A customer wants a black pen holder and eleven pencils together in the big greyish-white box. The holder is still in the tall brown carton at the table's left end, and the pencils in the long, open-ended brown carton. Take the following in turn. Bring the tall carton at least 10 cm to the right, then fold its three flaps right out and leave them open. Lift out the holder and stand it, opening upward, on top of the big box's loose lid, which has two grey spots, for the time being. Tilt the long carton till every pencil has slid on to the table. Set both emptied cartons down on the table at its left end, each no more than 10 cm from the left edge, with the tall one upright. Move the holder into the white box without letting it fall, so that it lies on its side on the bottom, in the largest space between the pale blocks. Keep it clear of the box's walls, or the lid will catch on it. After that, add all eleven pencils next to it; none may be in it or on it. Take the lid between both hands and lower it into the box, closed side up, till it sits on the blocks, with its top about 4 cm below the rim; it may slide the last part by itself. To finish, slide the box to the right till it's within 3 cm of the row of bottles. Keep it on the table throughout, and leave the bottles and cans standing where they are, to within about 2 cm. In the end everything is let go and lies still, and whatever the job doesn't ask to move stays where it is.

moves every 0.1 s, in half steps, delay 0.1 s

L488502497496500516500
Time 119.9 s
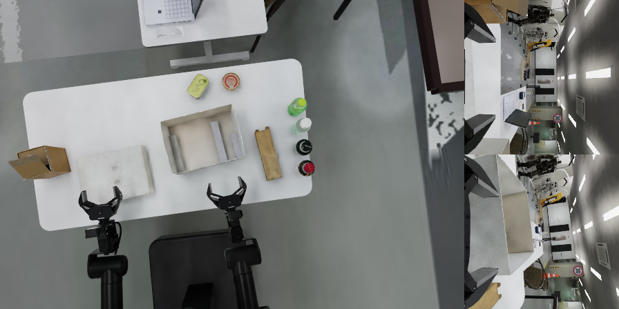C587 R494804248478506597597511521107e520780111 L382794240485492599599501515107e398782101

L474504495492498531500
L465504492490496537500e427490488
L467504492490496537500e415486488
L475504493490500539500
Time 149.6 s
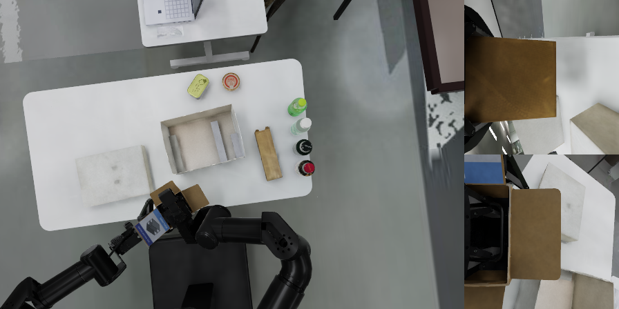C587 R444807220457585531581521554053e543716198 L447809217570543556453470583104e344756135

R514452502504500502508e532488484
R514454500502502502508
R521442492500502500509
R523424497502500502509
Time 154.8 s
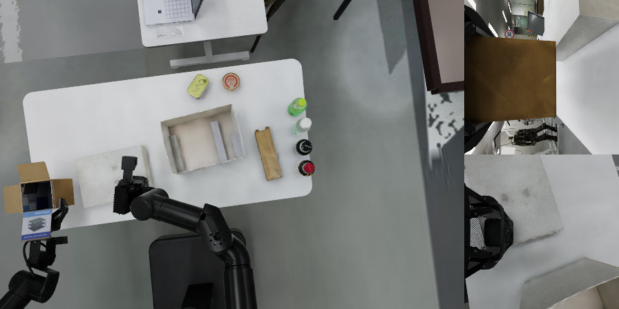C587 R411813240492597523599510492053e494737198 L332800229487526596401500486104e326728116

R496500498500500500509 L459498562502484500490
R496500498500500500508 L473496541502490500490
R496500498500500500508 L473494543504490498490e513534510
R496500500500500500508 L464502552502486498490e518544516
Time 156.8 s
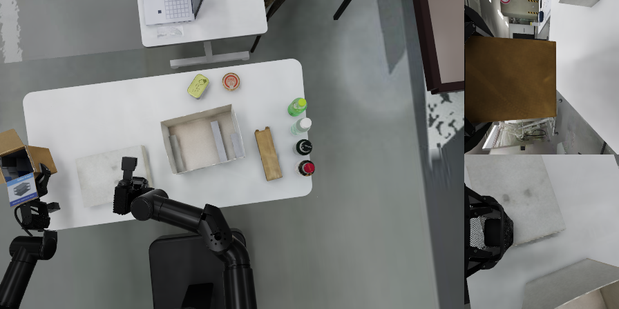C587 R411814239492597522599510492053e494738197 L312802256463526589408499461104e335746130

R500500500500500500508
R500500500500500500509
R500500500500500500509
R500500500500500500508
R500500500500500500508
R500500500500500500508
R500500500500500500509
R500500500500500500460
R500500500500500500460
R500500500500500500466
R500500500500500500485
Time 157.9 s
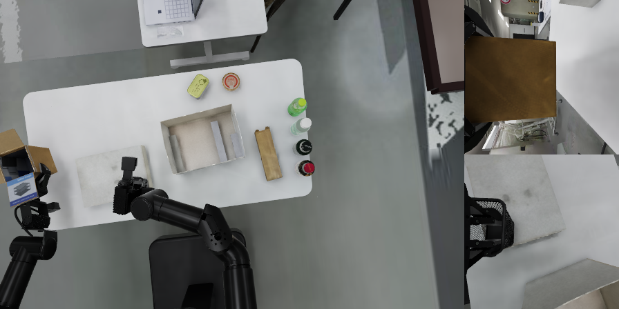C587 R411814239492597522599511492019e494738197 L312802256463526589408499462104e335746130

R500500500500500500495
hold
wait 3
R501454494
R501408488
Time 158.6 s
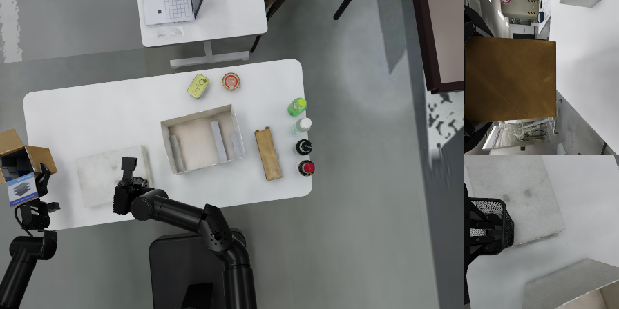C587 R411813238492597522599510492010e495738198 L312802256463526589408499462104e335746130

R521404496504498500500
R544424499508498501500
R566462500510498499508
R576490503510496499508e581478511
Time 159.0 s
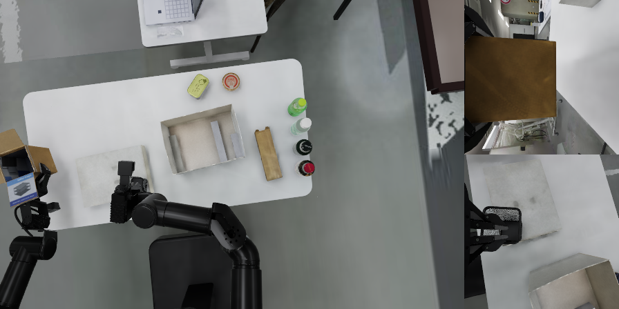C587 R415797236491596525599511494011e504734201 L312802256463526589408499462104e335746130

R584504502510496497505e584478508
R560500507508498497500
R556500504506498499506
R566500500508496499506
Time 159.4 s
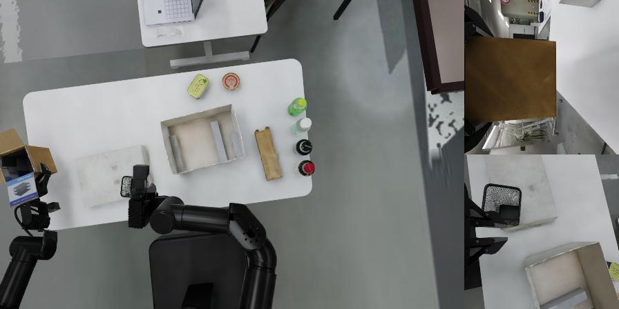C587 R428796235491595530599510498017e517731202 L312802256463526589408499462104e335746130

R580504501510496497505e575480494
R554504502506498497500e547476497
R556500504508498497506
R564498501510496499506
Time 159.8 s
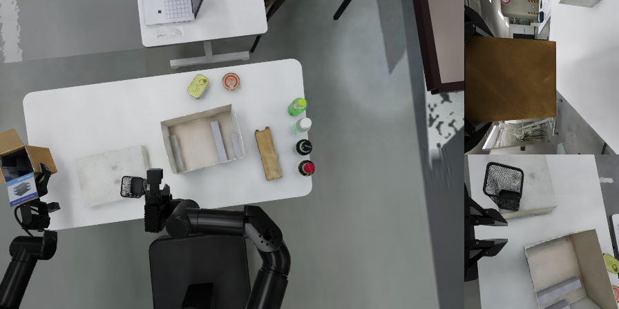C587 R439797235491593535600509502023e529729201 L312802256463526589408499462104e335746130

R583504499510498497500
R556502500506500499500
R555502498504498498506
R565500497508496499506
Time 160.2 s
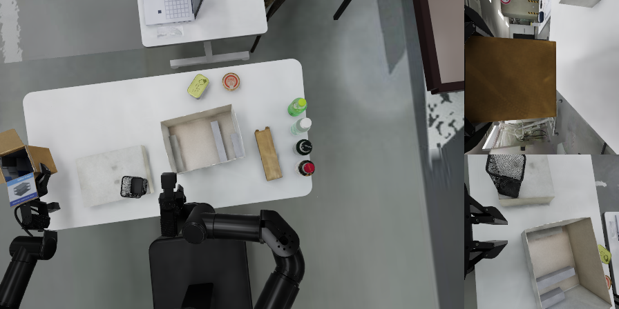C587 R451797234490591541600508505029e540727197 L312802256463526589408499462104e335746130

R583502499510496497500
R556502500506498499500
R556504500506500499506
R566504500508496499506
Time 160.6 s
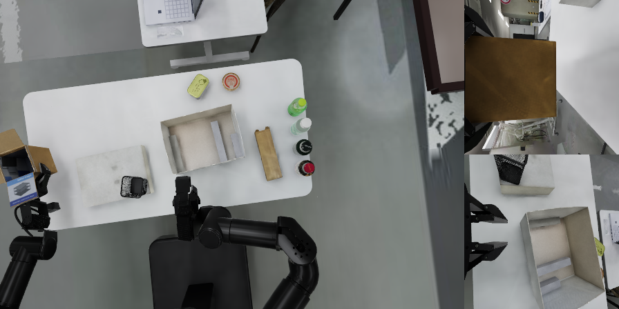C587 R462797233489588546599508508034e551725192 L312802256463526589408499462104e335746130

R583508497508496497500
R556504502506500497500
R554506502506500499507
R564506503508496499507
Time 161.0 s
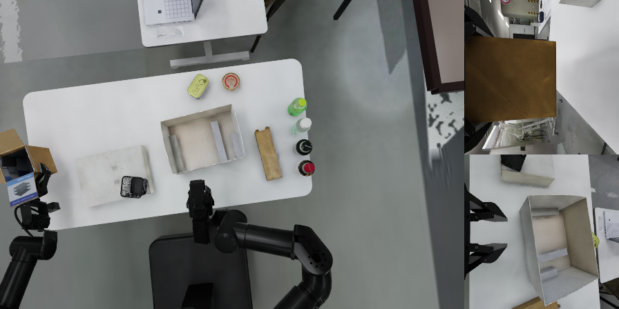C587 R473798233488586550599506512040e560723185 L312802256463526589408499462104e335746130

R582512501508498497500
R582514505510498497507
R582518505508498499507
R582520505508498499505
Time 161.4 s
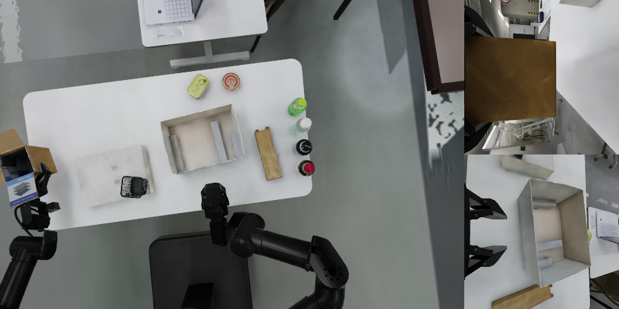C587 R487800234487582556599505516048e569721176 L312802256463526589408499462104e335746130

R579522509508500497510
R579526509508500497509
R577526511508498499506
R579530513506500499511
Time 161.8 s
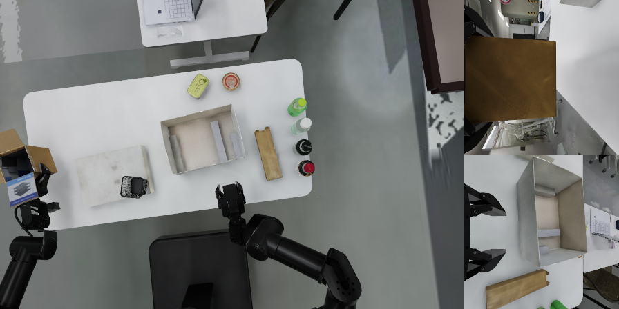C587 R501804237485577562598504520059e576719167 L312802256463526589408499462104e335746130

R577532517508500499510
R574532519508498499507
R551522508
R549522512504502498509
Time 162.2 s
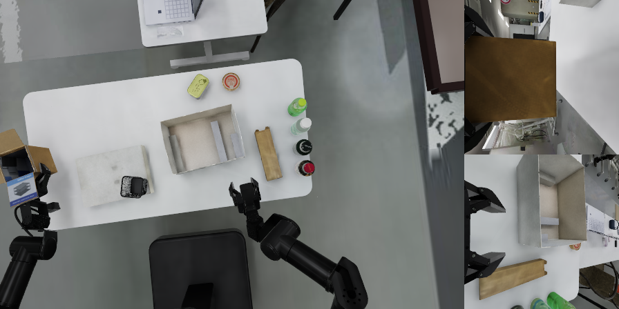C587 R513809240483573566597502522069e579719160 L312802256463526589408499462104e335746130

R554528520508498501509
R572540520506500499506
R549526510
R547526511504500498509
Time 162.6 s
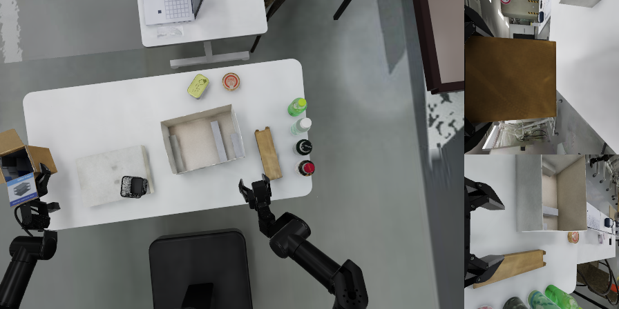C587 R523814244482570569597502524077e580719158 L312802256463526589408499462104e335746130

R556528520508496501509
R570540520508498499507e499520492
R543526511e499516494
R538538506500500500506
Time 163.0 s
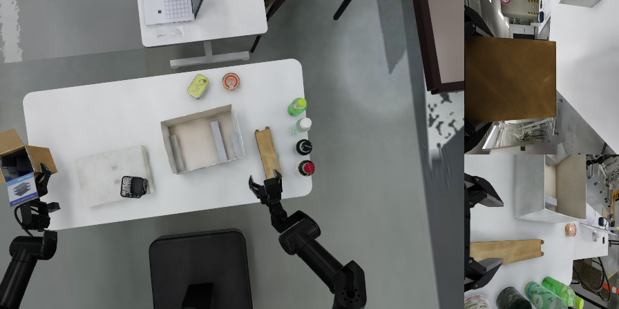C587 R533818249480566573597501526086e580721158 L312802256463526589408499462104e335746130

R539544514502498500505
R544544517504500498500
R523530509
R515528506
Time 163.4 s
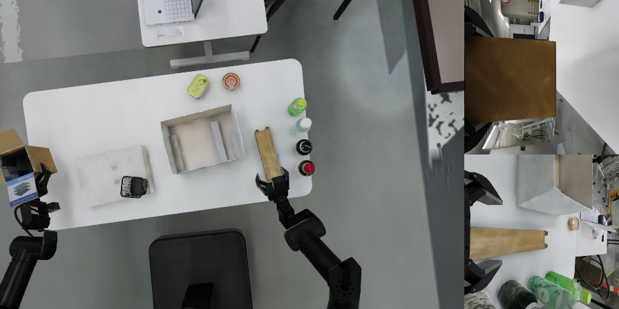C587 R540825252480564574597500526091e578725160 L312802256463526589408499462104e335746130

R511528509
R511530507
R509524507
R507520505
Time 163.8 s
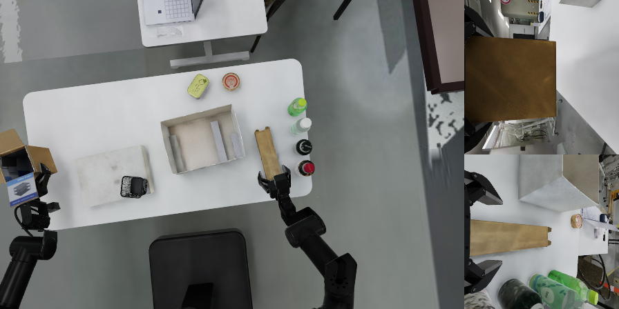C587 R543830254480564574596500526091e576728162 L312802256463526589408499462104e335746130

R508516503
R506516503
R508516503
R506516503
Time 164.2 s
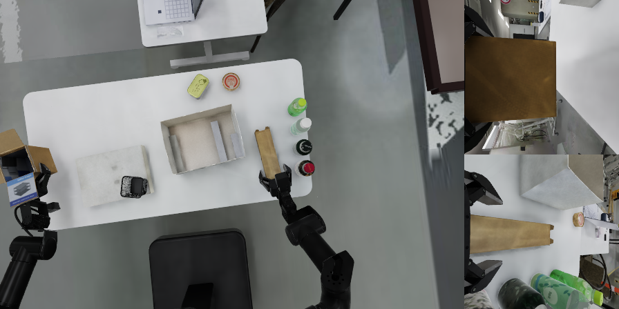C587 R544833255480564574596500526091e575730163 L312802256463526589408499462104e335746130

R504512502
R502506500
hold
hold
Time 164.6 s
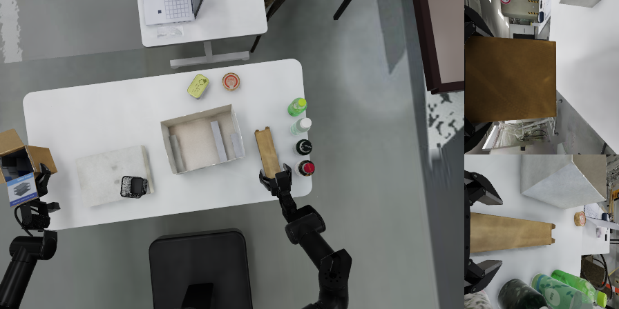C587 R545835256480564574596500526091e573732164 L312802256463526589408499462104e335746130

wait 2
R499516506
R498528514
R492536517500502500500
R492536519
R491522511500500500479
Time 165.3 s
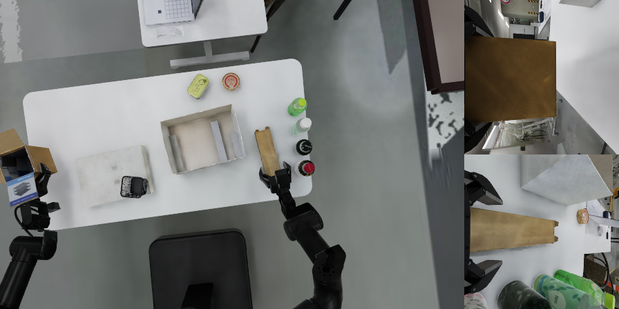C587 R545840258481564574597500525091e571735167 L312802256463526589408499462104e335746130

R494508503500500500479
R498500502500500500485
hold
hold
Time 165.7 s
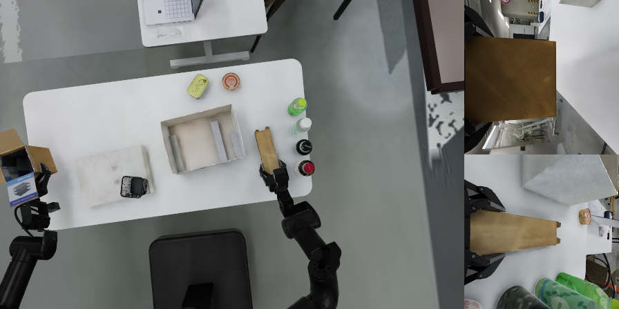C587 R544842259480564574597500525071e569738168 L312802256463526589408499462104e335746130

hold
hold
R500500502500502500469
R500500502500502500469
R500502498500500500475
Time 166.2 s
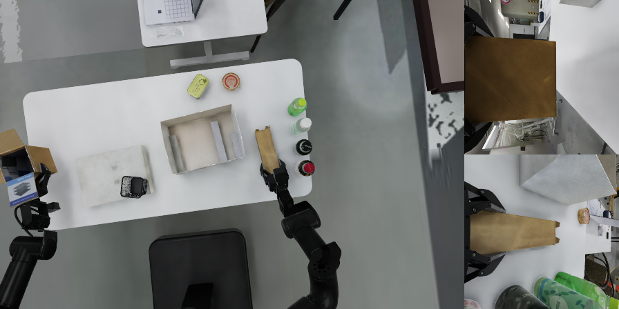C587 R544841260481564575597500525066e569738168 L312802256463526589408499462104e335746130

R500502496500500500475
R500502496500500500474
R500502496
R500502496
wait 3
R503488492
R506476487
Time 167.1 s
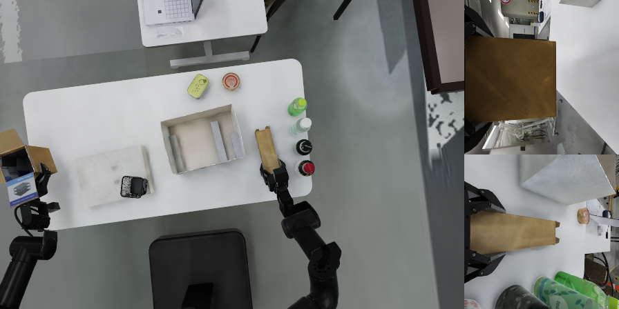C587 R544841259481564575597500525066e569737168 L312802256463526589408499462104e335746130

R506476466
R504480450
R502490446
R503494442
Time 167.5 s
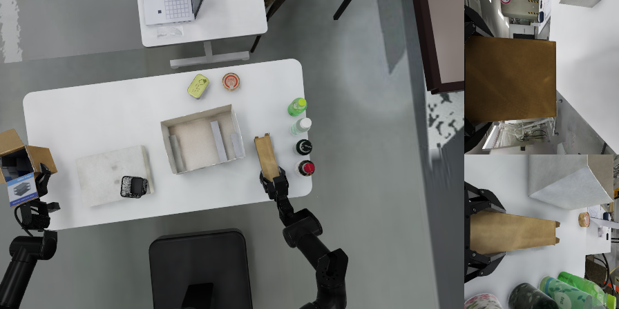C587 R543839250481564574597500525066e573733163 L312802256463526589408499462104e335746130

R501490438
R501494440
R494494443
R483492442500500500490
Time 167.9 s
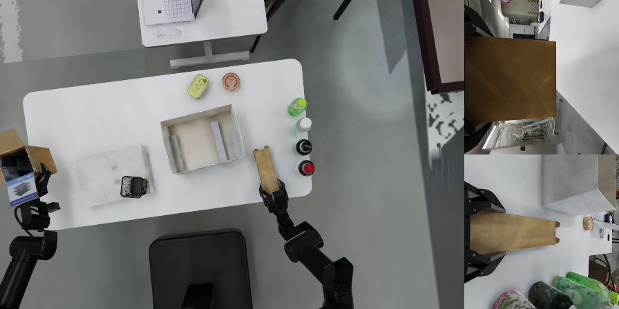C587 R542838237481564574597500525066e577731158 L312802256463526589408499462104e335746130

R485494456
R474492465
R458488465500502498490
R463492474
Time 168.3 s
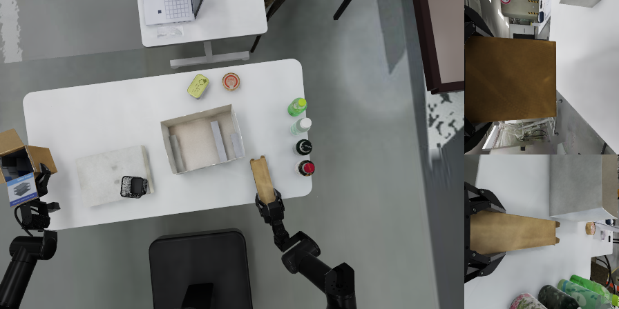C587 R537838227481565574597500525066e579730155 L312802256463526589408499462104e335746130

R458490483498500500490e501504490
R445490486e499508494
R442490483
R440494483498498502490
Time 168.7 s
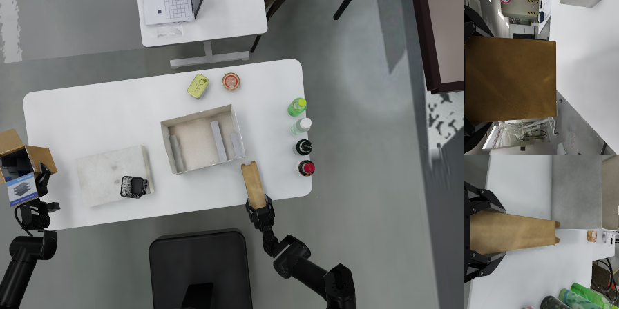C587 R528836222482566573597499525066e579731154 L312802256463526589408499462104e335746130

R431490488498500502490
R432488492
R443474502490498499490
R457462507480498496490
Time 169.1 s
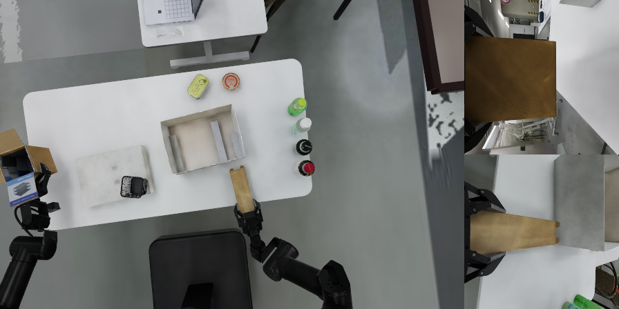C587 R516836217483570569597500525066e577732156 L312802256463526589408499462104e335746130

R475436529476500495490
R490430535471502493490
R495422546473500491490
R493424547473500491490
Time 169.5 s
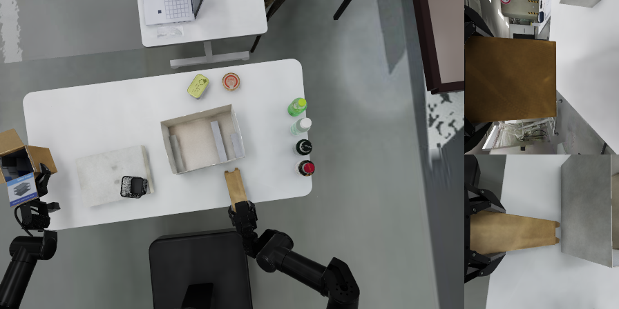C587 R511829216487586550597500525066e578726159 L312802256463526589408499462104e335746130

R492430551473500491490
R488438555473500493490
R488442553471500493490
R488446551469500490490
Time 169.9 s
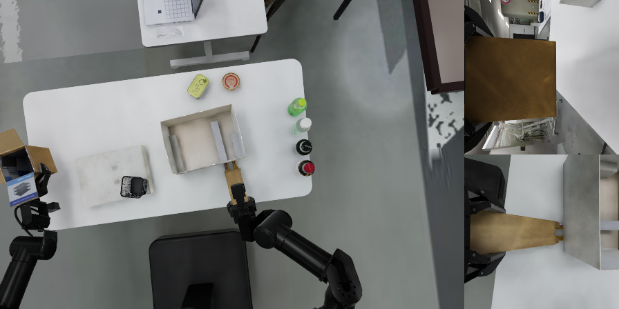C587 R511818221493597525597500525066e575722167 L312802256463526589408499462104e335746130

R489462541487500494490e471504543
R488480531e488508513
R497498506
R499498506
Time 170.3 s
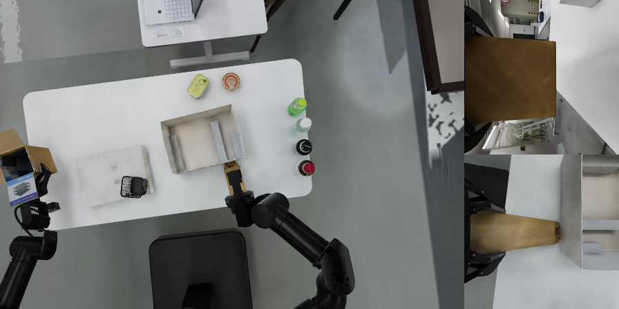C587 R510813226497599515597499525066e570722174 L312802256463526589408499462104e335746130

R499494508
R497494508
R499496506
R499498506
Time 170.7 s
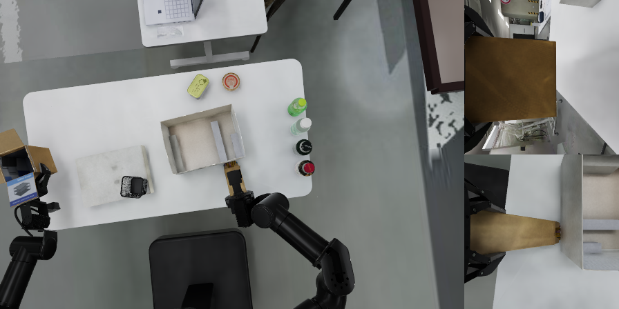C587 R510813226497599515597499525066e570722174 L312802256463526589408499462104e335746130

R500498504
hold
hold
hold
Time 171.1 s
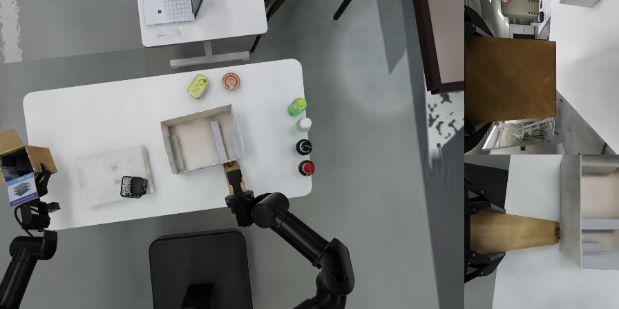C587 R510813226497599516597499525066e570722175 L312802256463526589408499462104e335746130

hold
hold
hold
R504504480502500502490
R509508461504498504490
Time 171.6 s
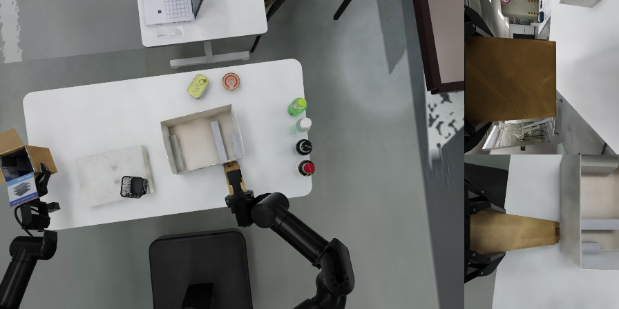C587 R509812226496599516597500525066e571722174 L312802256463526589408499462104e335746130

R517516444504500502490
R521520440
R519522436502500500490
R519520438504500500490
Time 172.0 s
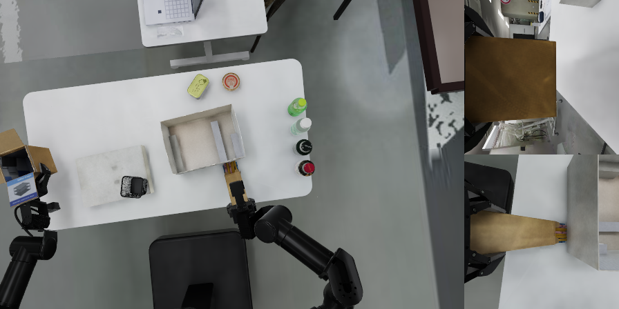C587 R511814218494598521597500525066e576721166 L312802256463526589408499462104e335746130

R522518430504502502490
R523518426506502503490
R525518424506500501490
R523518422504500500490
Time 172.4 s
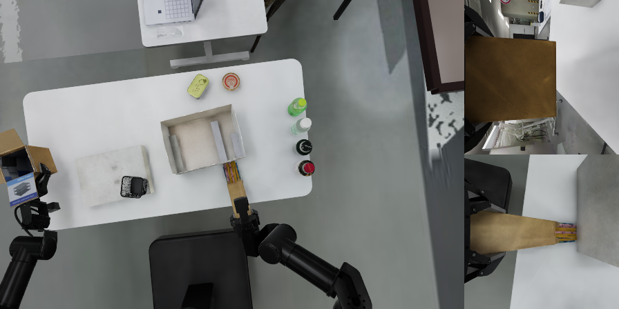C587 R514817206492596527597500526066e581718156 L312802256463526589408499462104e335746130

R523518422506502503490
R523518422506502503490
R518514444
R516510451500502500490
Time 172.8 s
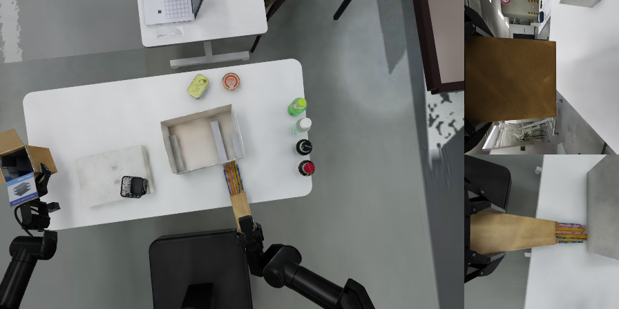C587 R518819194491594533597501526066e584715146 L312802256463526589408499462104e335746130

R513508457506500501490
R514510447502500500490
R513508457500502500490
R513494457514502504490
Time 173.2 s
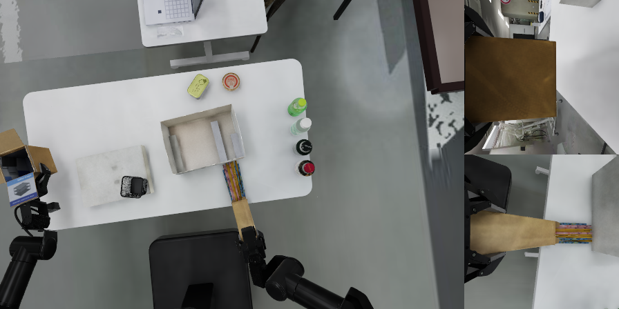C587 R519820187490592537597500526066e585712141 L312802256463526589408499462104e335746130

R515480453527502507490
R516492451511502505490
R512506467
R505502493
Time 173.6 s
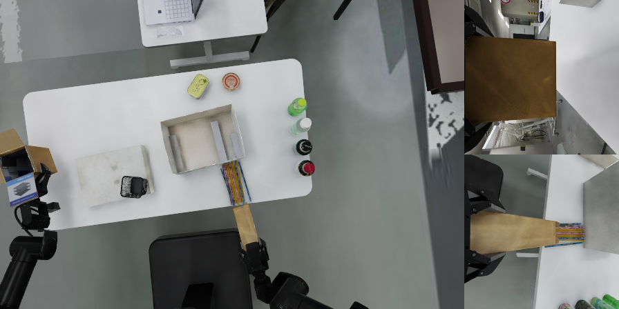C587 R521818181486586549597501526066e586708135 L312802256463526589408499462104e335746130

R503502494
R503502494
R503502494
R502502496
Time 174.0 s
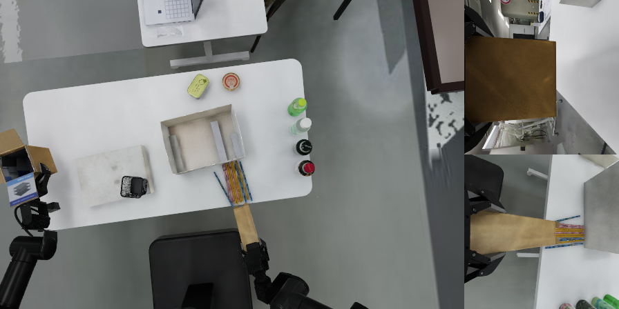C587 R521818181486586548597501525066e586707135 L312802256463526589408499462104e335746130

R502502496
hold
hold
hold
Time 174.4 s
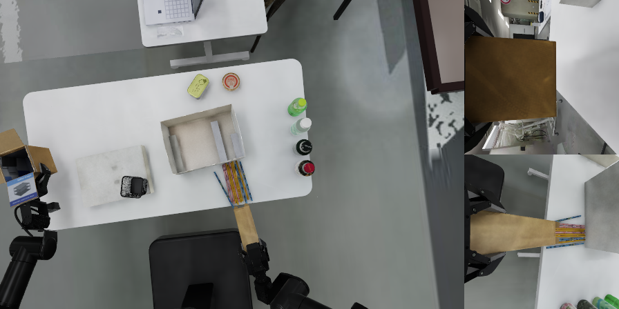C587 R521818180487587548597501525066e586707134 L312802256463526589408499462104e336747131

hold
R507506507504486502490 L494526513
R512514515507470507490 L487552527
R519512512504480502490 L492542519
R521512512504480502490 L490540521
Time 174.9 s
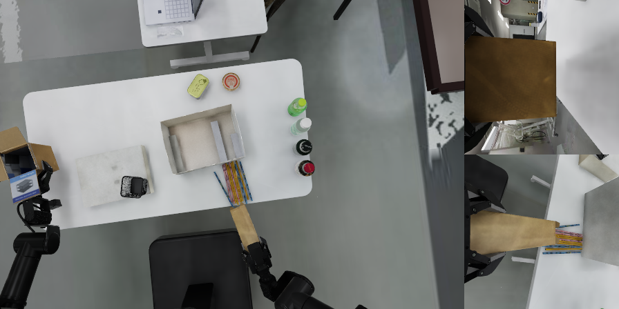C587 R522819182478585548593503537066e586706133 L311808259463526589408500462104e339751135

R514512518507470507490 L485550528
R519510514506482503490 L492542519500498498490
R517512514504480504490 L495526511
R514514516505468507490 L493524509
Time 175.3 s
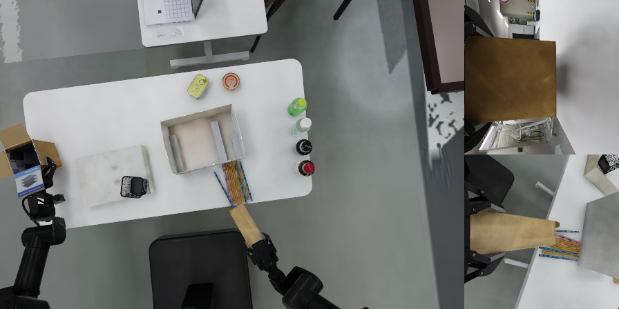C587 R525822184466582546585505553066e586705133 L309816263463526589408500462104e346757142

R524518523509466507490 L495526506
R519518524509464509490 L498522502
R520520522507464507490 L500510500
R517518524507464507490 L500504500
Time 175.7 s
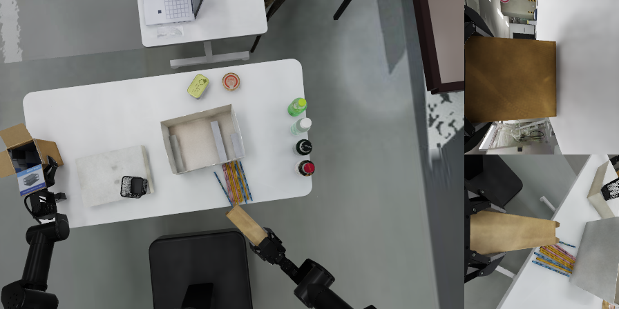C587 R528825187450578539568507573066e586707135 L308821264463526589408500461104e351759145

R515518526509464509490 L500500500500500500514
R515518526509464509490
R515520524509464509490 L511500475
R515520524509464509490 L522502448
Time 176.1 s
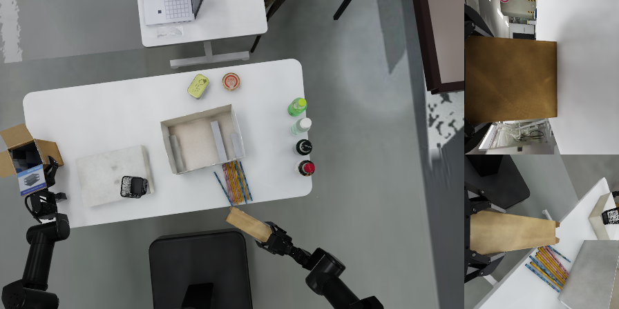C587 R532828190436572527545506589066e585713140 L309820263462525589408501461105e350759144

R516520522507464507490 L528506431498506500500
R514518522507466507490 L534506429496508500500
R506512519506478505490 L522504450498506500500
R502512516506482505490 L530502453496512500500
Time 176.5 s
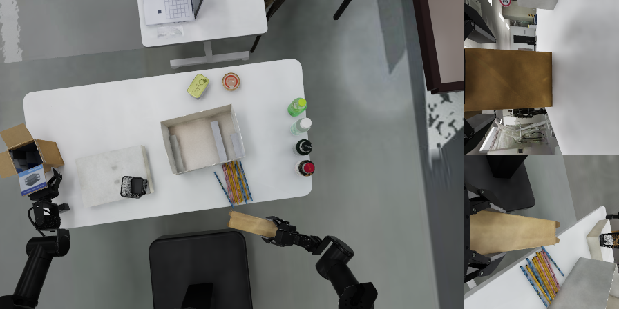C587 R536831193428567514523504597066e583722147 L314819252465525590407501464106e342756132

R502510514505478507490 L539496444494518499500
R506516515504476504490 L540494434492520499500
R501512512504484502490 L528500453494514499500
R498514518504484504490 L531498457494516499500
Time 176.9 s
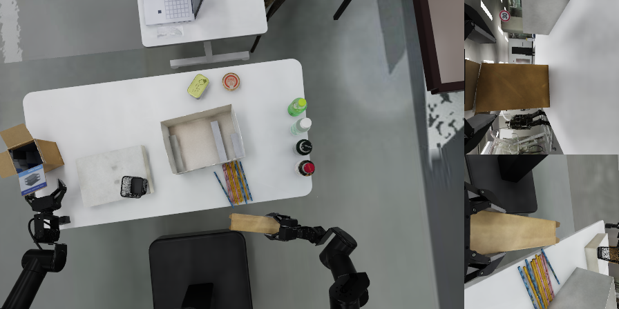C587 R538833196424565505508501600066e579729153 L321817242475528593403500474106e336749123

R499518522502476504490 L544492451494522499500
R497522528504476502490 L543492444492522501500
R490526537504472502490e442582536 L546494447490524501500
R487534545500468502490e404614543 L554490448490528501500
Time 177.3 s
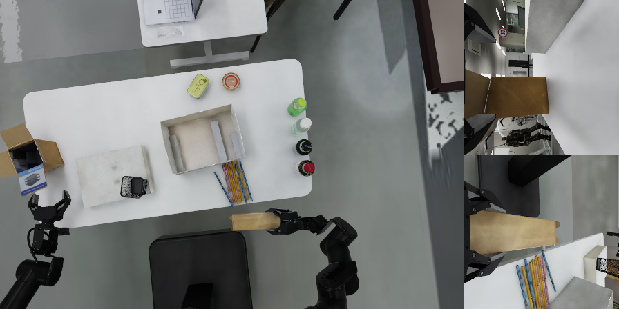C587 R539836200423563493491500600066e572739159 L329815234489532594401500489106e331741118

R481532540500478502490 L541492460492522501500
R465524524500490502490 L545492463490524503500
R461512522 L555488460490530503500
R476502517 L538490470492522503500
